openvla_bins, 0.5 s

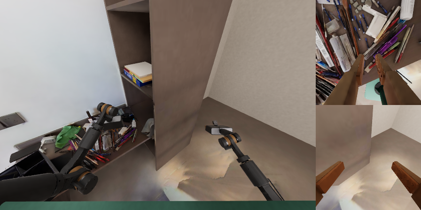R 425 173 859, 1 -1 100, 100 0 -1, 72. L -313 186 797, -4 63 78, 98 -13 15, 16. Base. Camera 747, -1 -80 -60

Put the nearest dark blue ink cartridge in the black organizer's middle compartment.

128 128 128 128 128 128 255 127 153 172 94 111 102 51 128 128 128
